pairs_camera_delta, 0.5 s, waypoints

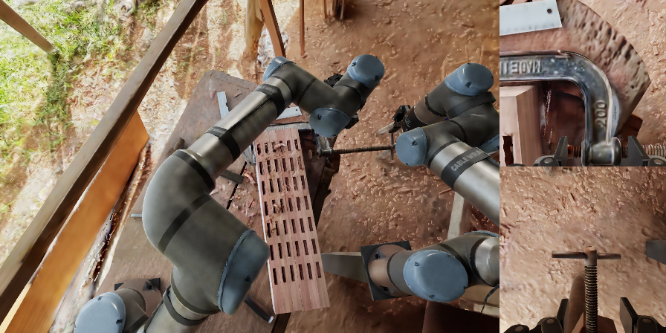R 472 -91 849, 0 31 95, 8 95 -30, 50. L 253 -114 863, 0 31 95, 100 -8 3, 58. Camera 897, 0 -31 -95

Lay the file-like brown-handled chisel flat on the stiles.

R: position x=+0 y=+0 z=+0 grip=-1 | L: position x=-156 y=+91 z=-78 rotation rx=+0.5 ry=-4.5 rz=-14.9 grip=-1
